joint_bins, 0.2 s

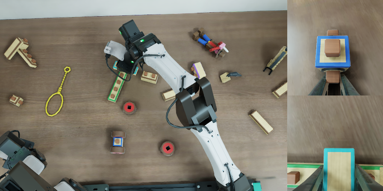R joints 31 149 135 -53 -18 -34, 475 101 47, 15 45 -88, 93 -36 -3, 31. L joints 47 82 15 20 -18 -18, 155 499 16, 20 69 -70, 96 -28 0, 13. Camera 29 31 896, 35 -1 -94, -3 -100 0

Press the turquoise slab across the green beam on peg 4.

128 127 124 131 127 128 0 128 128 128 128 128 128 0
